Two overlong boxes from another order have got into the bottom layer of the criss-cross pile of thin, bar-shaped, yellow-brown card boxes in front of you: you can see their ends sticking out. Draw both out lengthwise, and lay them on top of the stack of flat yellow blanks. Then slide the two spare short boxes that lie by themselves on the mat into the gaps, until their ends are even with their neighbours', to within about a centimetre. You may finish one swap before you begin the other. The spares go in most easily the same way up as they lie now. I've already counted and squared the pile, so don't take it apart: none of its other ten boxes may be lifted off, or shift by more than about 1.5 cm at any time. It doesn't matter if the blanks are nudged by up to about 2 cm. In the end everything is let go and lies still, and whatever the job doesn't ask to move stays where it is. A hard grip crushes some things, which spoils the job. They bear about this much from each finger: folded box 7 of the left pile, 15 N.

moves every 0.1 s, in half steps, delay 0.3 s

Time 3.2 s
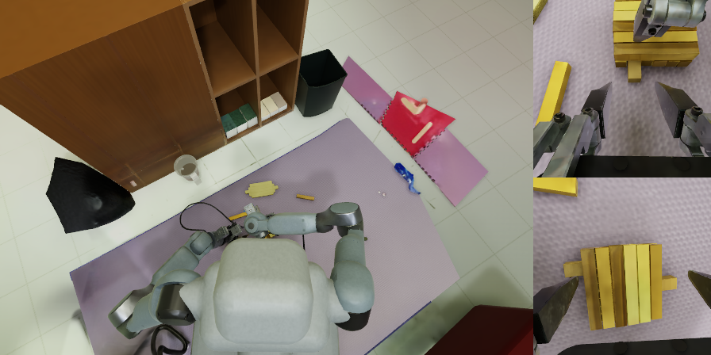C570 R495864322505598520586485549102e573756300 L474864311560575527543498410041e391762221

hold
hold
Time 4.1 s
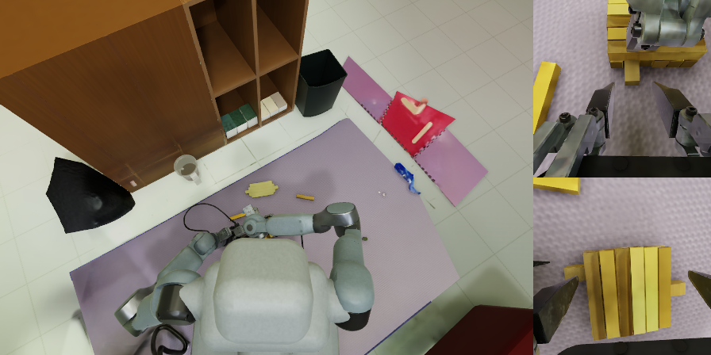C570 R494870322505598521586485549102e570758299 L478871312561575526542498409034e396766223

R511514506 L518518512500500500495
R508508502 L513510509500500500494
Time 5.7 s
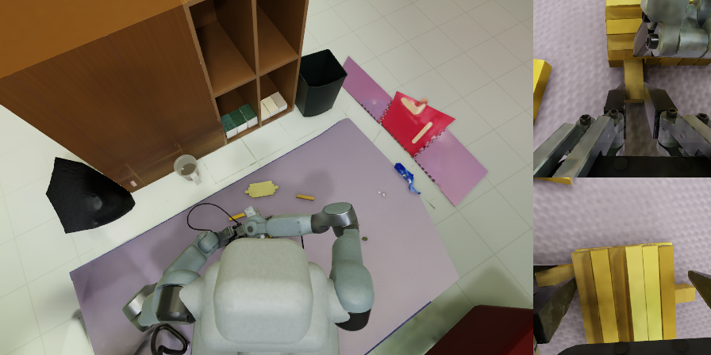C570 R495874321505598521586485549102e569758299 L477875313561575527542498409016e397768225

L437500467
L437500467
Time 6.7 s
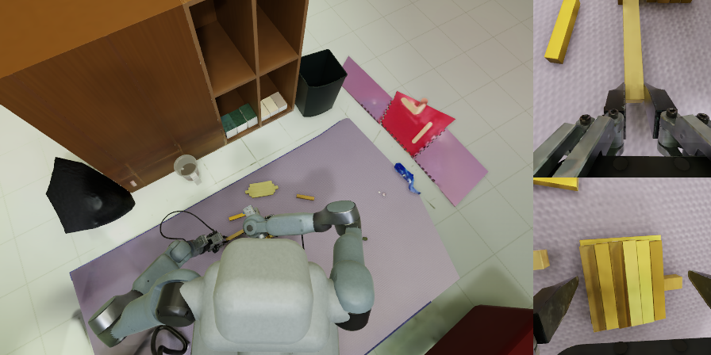C570 R494865321502598521584487552101e573754302 L452866304561575525541497409016e381751219

R526500505500466510494 L474498572502510500500
R524500505500466510494 L480500572500510500500
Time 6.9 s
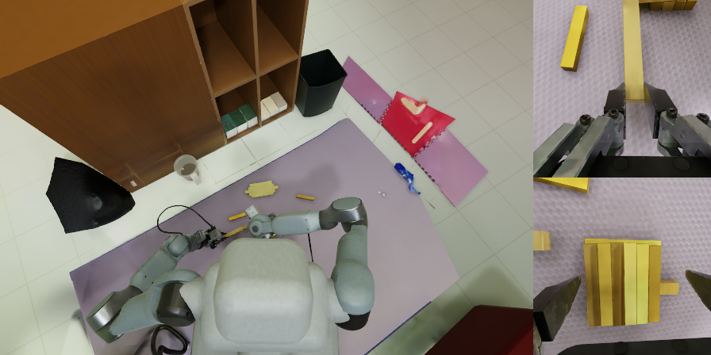C570 R495864321495598521578491562097e578750304 L449863310562575522537498407016e380751223

R524502503500466512494e530438524 L496500575500510500500
R526500505500468512494e523434527 L504500576502510502500
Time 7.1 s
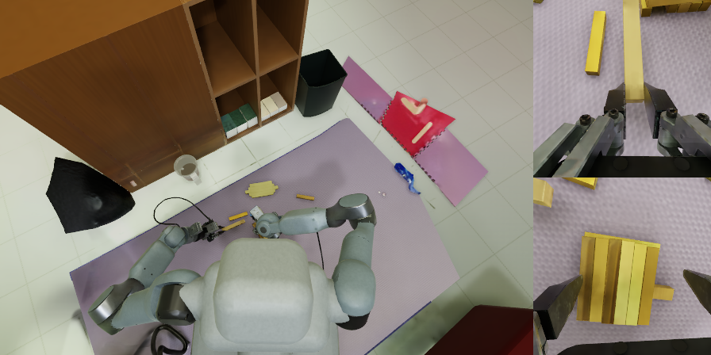C570 R497865322488597520570494571093e583745305 L447863317563575520533498406016e381753228

R531500510500466510494 L519500571502508500500
R529502508500466510494 L528500567
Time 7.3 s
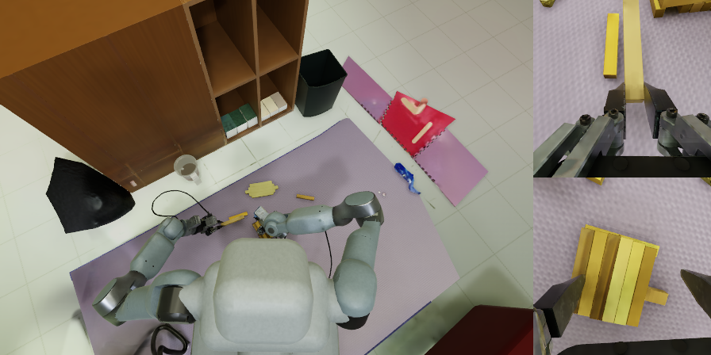C570 R498865321480596517561499579089e587740307 L446863324564575517529498404016e382756234

R529502510502468511494 L537502560500504500500
R527502509500468512494 L542502557500506500500
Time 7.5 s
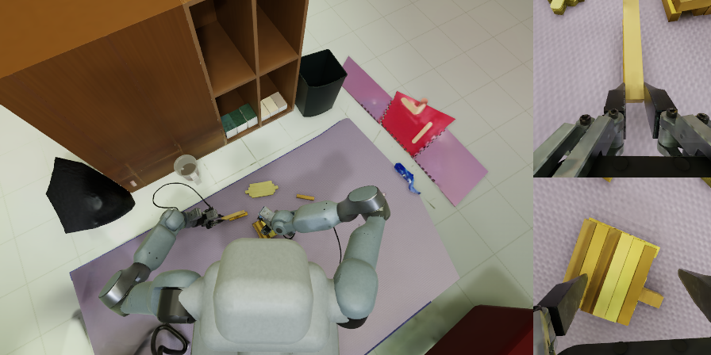C570 R500865321474595514550501586085e590734309 L448863331564575516526498403016e385759240

R529504510500468512494 L543502559500506500500
R530504514502470511494 L542502557
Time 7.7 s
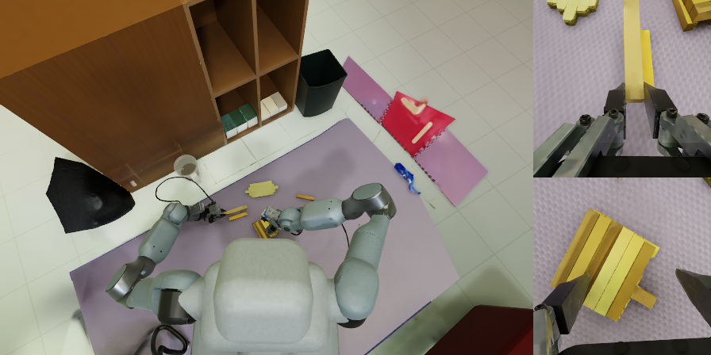C570 R502865321468594511539503592082e592730309 L452863337564575515524498403016e388762245

R531504510500470510494 L544502555500504500500
R529504510500468512494 L545502553500506500500
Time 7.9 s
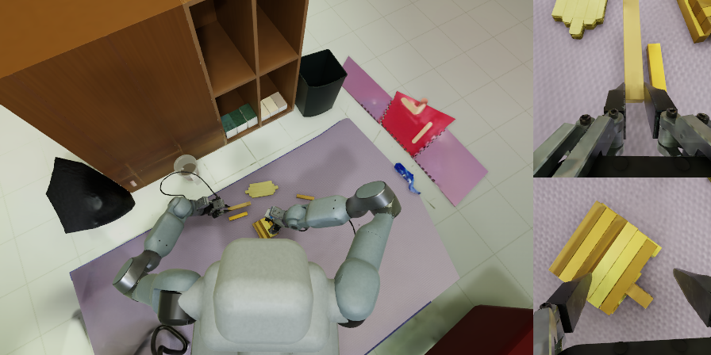C570 R504865322461592506527505596078e594727310 L456863343565575513522498402016e392764251

R530504514502468511494 L544502555500506500500
R530506514502468511494 L542502557
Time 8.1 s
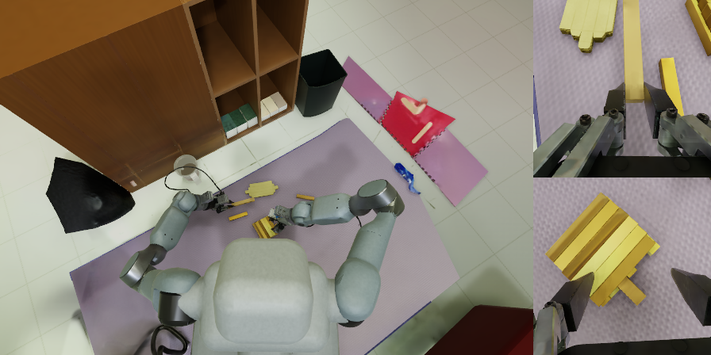C570 R506865321457590500515507599074e595724310 L461863348565575512521498402016e396766256

R526504513500468512494 L542502557500504500500
R526504513500468510494 L542504555500506500500
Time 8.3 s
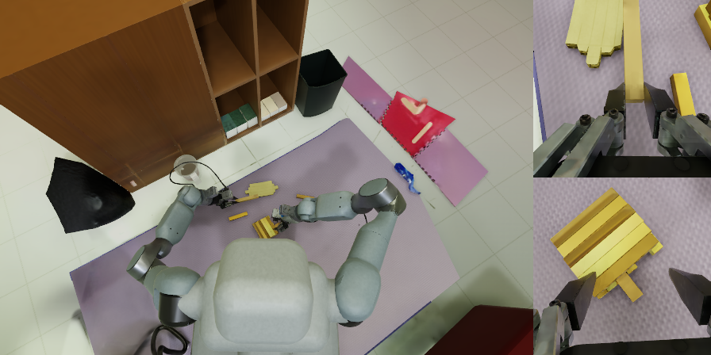C570 R509866322453588495502507600070e595723310 L466863354565575511518498402016e400768262

R526504515502470511494e496512497 L542502555
R522504512502472511494e497516495 L538504548500504502500
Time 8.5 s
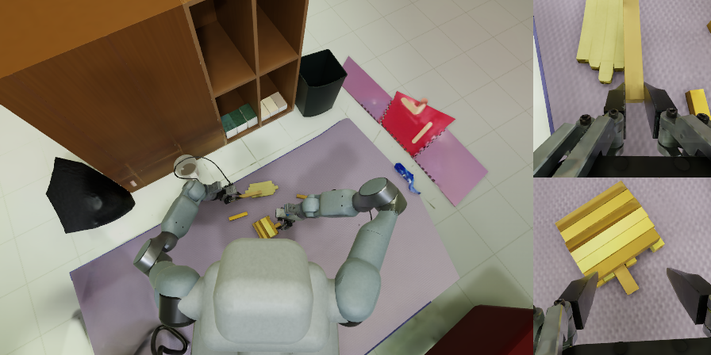C570 R511866321449585488490508599066e594723311 L470864359566575510517498401016e405768268

R515506509500484508494 L524504531
R513504509501484506494 L517510526
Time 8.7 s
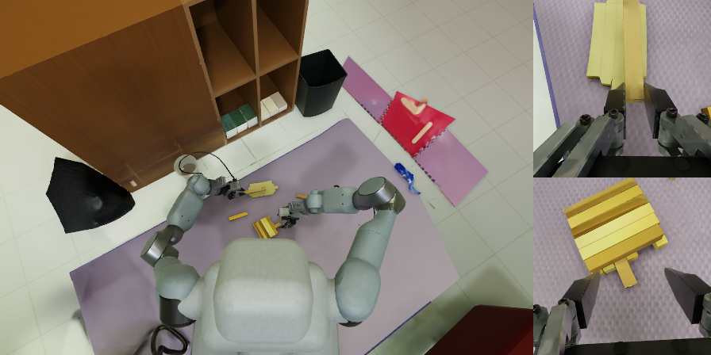C570 R513866322447583482477506597062e594723311 L475864365566575509515498401016e409768274

R509502504500480508494 L514518521500502500500
R511504508501482506494 L517518520
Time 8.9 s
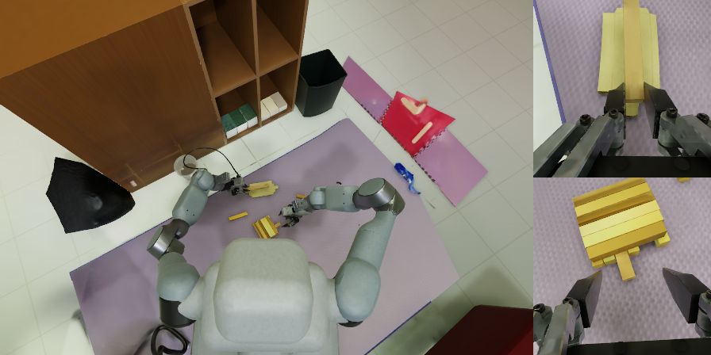C570 R516866323446581479470506595059e593725311 L478863369566575508514499401016e413768279

R509506504501488504494 L508514514
R506502503499490504494 L501516506
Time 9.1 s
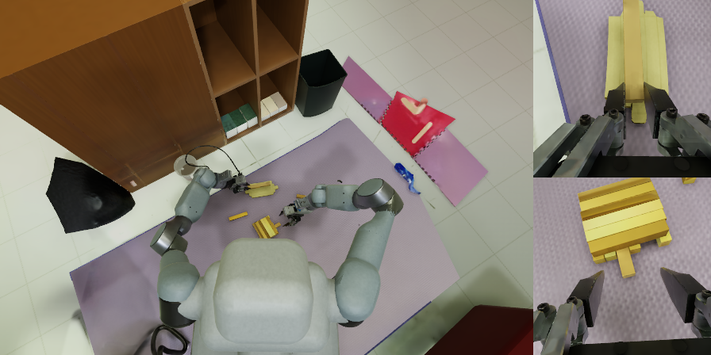C570 R516866323445579474463504593055e592726311 L480865370566575507513499401016e416768282

R506502501500490502494 L500516502
R503502505502492502494 L500516500
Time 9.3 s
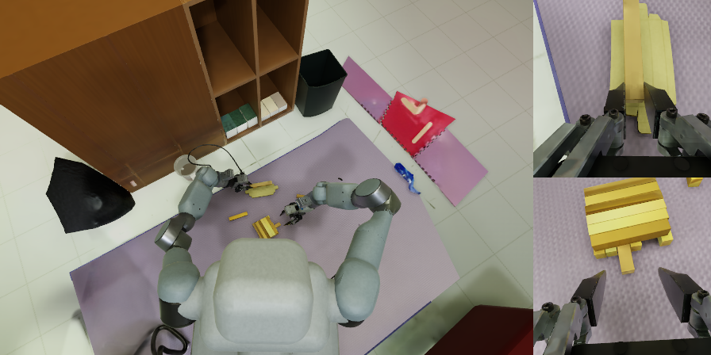C570 R517867323445579472459503591051e591727311 L481866372566575507512499401016e419767284

R502502500499492504494 L500516500
R504502499499492504495 L500516500
